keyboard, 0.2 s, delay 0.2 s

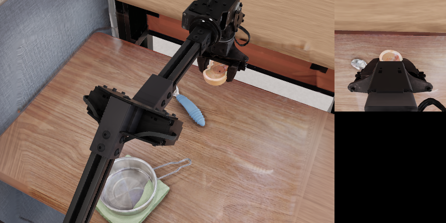R 96 536 494, 3 100 8, 91 0 -42, 45. Camera 607, 0 81 59, 100 0 0

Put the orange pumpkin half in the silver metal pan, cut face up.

> r2 x45
